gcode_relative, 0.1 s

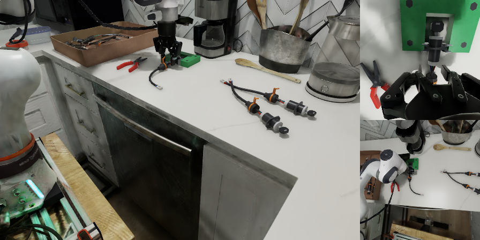R 626 138 26, -1 0 -100, 18 -98 0, 46. Camera 37 -607 392, 54 61 -58, 75 -67 -2

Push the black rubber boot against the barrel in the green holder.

G91 G1 X-6.4 Y-0.6 Z-3.7 A0.0 B0.0 C0.0 S46.0
